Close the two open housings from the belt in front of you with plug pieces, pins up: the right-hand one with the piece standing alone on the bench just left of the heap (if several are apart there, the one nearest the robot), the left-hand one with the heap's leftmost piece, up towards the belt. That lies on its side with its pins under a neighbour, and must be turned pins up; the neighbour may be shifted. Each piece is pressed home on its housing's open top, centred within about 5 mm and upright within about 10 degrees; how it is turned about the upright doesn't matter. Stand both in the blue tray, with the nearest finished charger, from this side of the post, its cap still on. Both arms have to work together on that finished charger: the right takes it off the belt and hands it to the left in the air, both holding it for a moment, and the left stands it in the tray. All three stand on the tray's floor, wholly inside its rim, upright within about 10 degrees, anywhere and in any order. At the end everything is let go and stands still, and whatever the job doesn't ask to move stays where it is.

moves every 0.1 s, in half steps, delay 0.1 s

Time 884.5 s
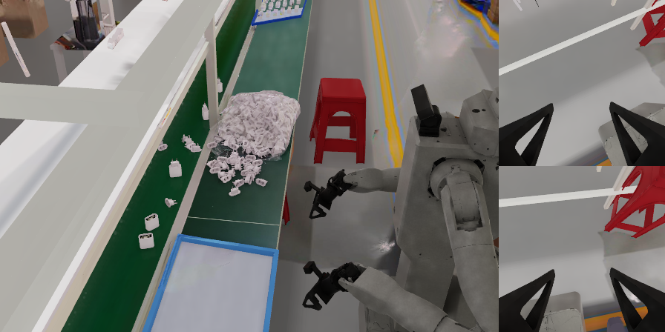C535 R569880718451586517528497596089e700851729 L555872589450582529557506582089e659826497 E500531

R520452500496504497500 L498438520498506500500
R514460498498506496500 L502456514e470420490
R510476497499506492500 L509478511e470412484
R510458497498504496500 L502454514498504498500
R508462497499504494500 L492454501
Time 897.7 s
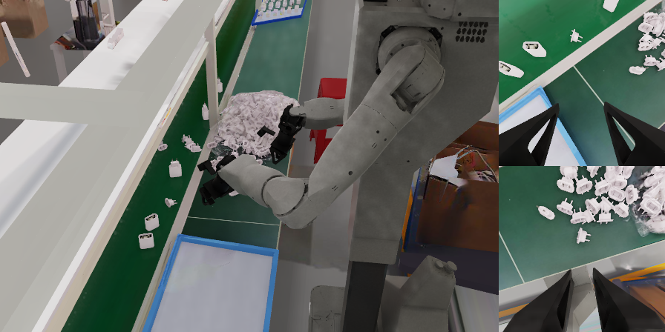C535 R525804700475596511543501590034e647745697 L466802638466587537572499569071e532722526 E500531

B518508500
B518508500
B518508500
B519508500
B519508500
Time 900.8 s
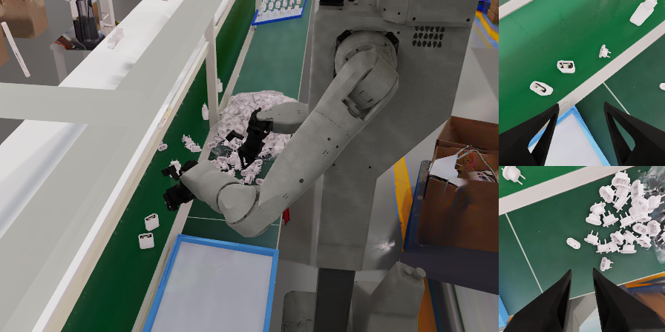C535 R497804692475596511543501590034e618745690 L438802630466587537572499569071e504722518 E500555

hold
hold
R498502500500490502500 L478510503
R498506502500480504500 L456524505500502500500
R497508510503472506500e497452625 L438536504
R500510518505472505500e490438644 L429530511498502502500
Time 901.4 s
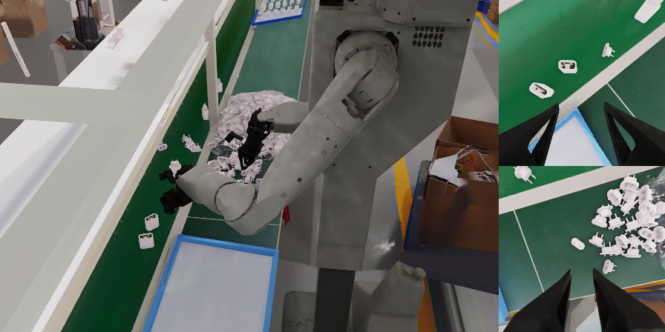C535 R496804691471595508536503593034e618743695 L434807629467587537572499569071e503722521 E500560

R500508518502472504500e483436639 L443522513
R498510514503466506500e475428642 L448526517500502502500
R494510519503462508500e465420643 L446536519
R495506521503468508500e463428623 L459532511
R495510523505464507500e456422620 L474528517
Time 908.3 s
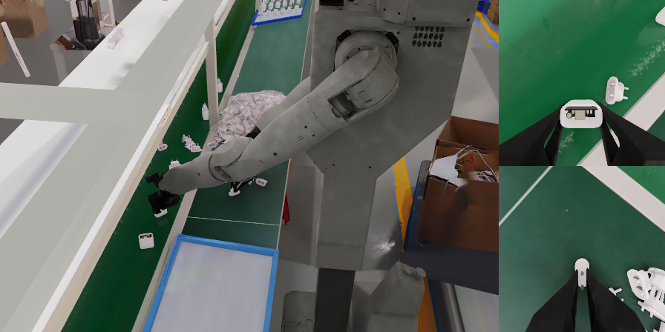C535 R485832689461589476447500585012e590723738 L416832660468586540578500562049e499723575 E500560

R502438500 L500442496
R502424500 L499426494
R500428514 L486424488
R503458512 L487452490e493496463
R509488507 L495482495e503502488
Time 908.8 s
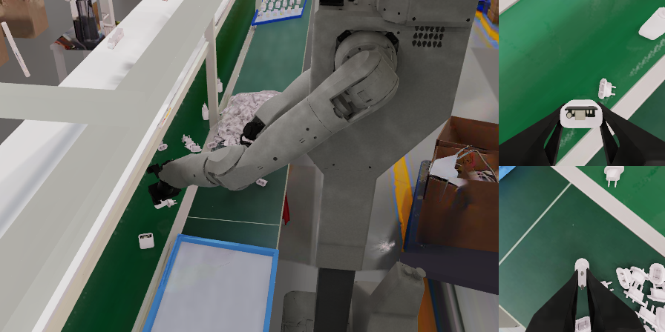C535 R484819688460588474446500584012e591718742 L416820659468586539578501562049e495722565 E500560

R506500503
R508502499 L514508500
R506500499 L508502501
R506500499 L502496502
R504500501 L500496502
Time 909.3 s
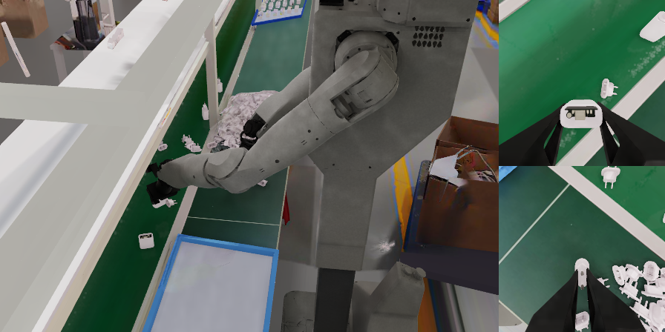C535 R484818689460588475447500585012e592717743 L416819658468586539578501563049e496723563 E500560

L500496500
L500496500
L500496502
L500496500
L500494502
L500496502
L500496500
L500494502
L500494502
L500496500
L500496500
L500496500
L500496500
L500496500
L500496502
hold
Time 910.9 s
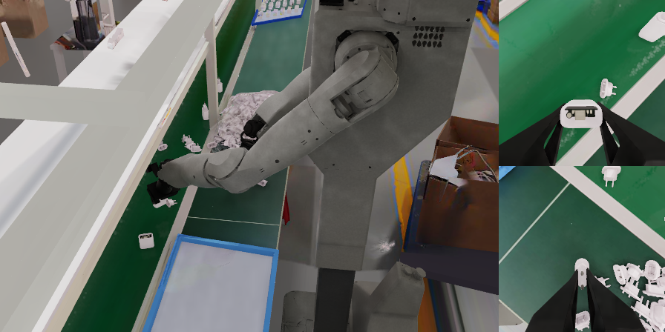C535 R484818689460588475447500585012e592717743 L417819659468586539578501563049e496723561 E500560

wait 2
L513490474
L528482448
L529486444500502498490
L525498426
L531494428
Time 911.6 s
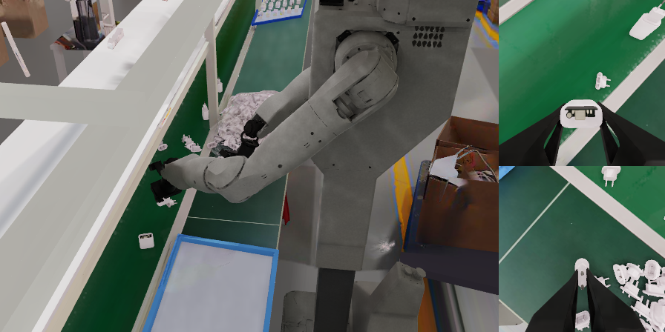C535 R485818689460588475447500585012e592717743 L421815653469586540579500561049e496723551 E500560

L544484434502502500490
L532490450
L525496442
L528496436498500500490
L542490436
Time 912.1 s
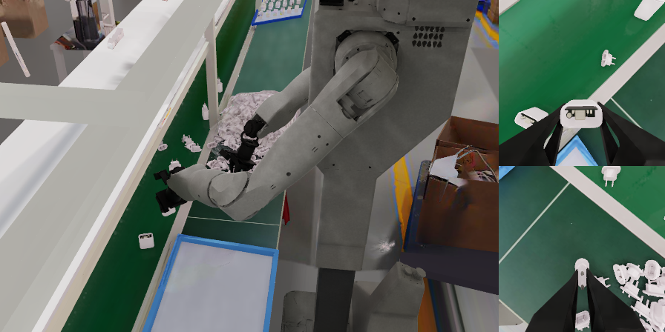C535 R485818689460588475447500585012e592717743 L429813639469586540580501560049e499723532 E500560

L529498444
L529506440500500498490
L533504438
L542498436500504500490
L529504444
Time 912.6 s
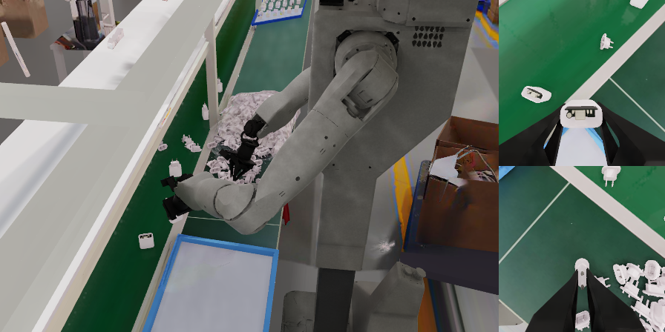C535 R485818689460588475447500585012e592717743 L437812625470586541580500560049e504722517 E500560

L529506442
L535502441
L545498438502502500490
L529504444
L529506440498502500490
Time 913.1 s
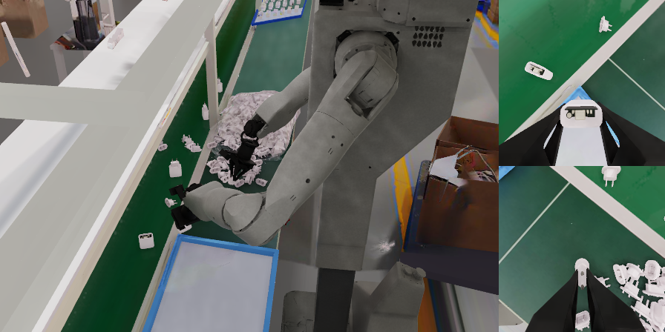C535 R485818689460588475447500585012e592717743 L446813612471587541581499559049e509719504 E500560

L531502438
L542500436
L530502446e535490457
L531520444e536494465
L536534445500502500490
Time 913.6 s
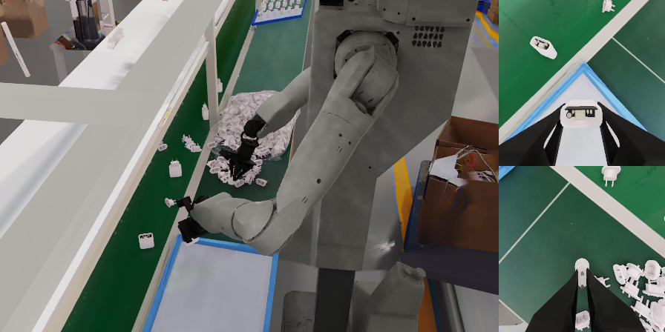C535 R485818689460588475447500585012e592717743 L452814598470587540581501559049e515716494 E500560

L535530457
L517540474
L505556489
R495484472 L500548500
R489470447 L505530509
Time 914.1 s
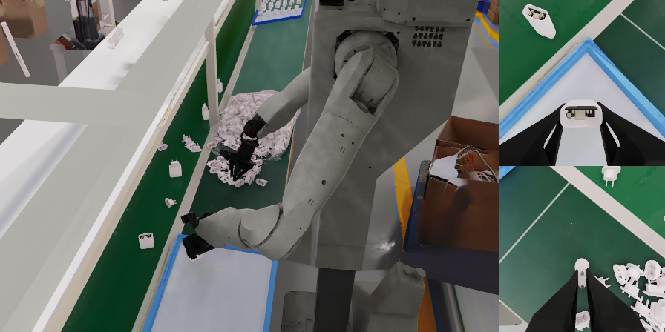C535 R485818690461589477447499585012e592718742 L455825592470587540581501558049e519717492 E500560

R489468443 L505512507
R484466433 L500508502
R482466438500498502490 L500508500
R477460430 L500510500
R483468442 L502508502
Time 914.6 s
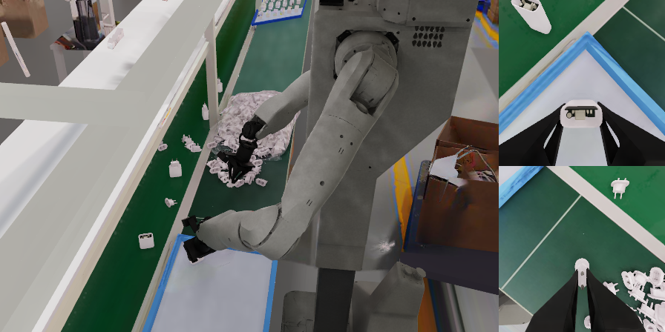C535 R483813677461589477447499585012e591721739 L455827593471586541582500558049e519719494 E500560

R484476439 L504504501500502500522
R486480435498498500490e473518481 L502500502500502500522
R485478425e469522476 L500500500500500500517
R481476442 Le508504501
R479478442498498502490 L505480493
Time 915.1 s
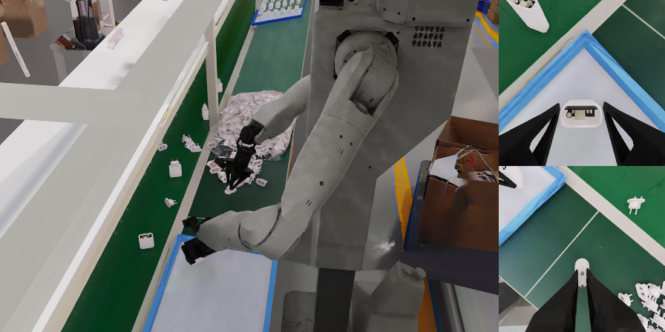C535 R482809662462589475446501584012e587727734 L456828593471586541582500557069e519719494 E500560

R482486436 L512462486
R482488424 L516450484
R488492435e467514480 L503466479
R490492437498496502490e464510482 L502470464502500504500
R479488442 L502466449507502505500
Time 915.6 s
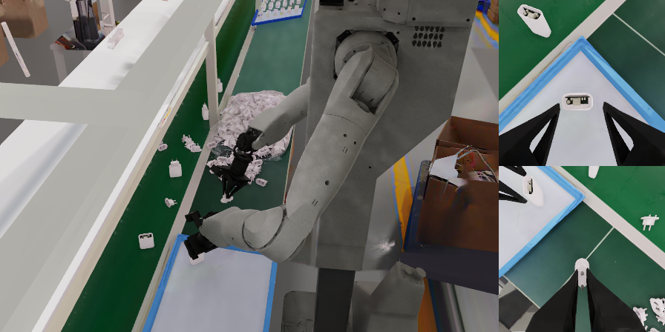C535 R481808644464589472444503583012e581734725 L458820590471586542582500557069e522715488 E500560

R468484437 L503458439511504507500
R480488440 L497474446505502505500
R490492435e463510476 L495486440507502507500e532474462
R490494433e455508475 L496488438515504510500e535476461
R477488428 L499490426517504510500
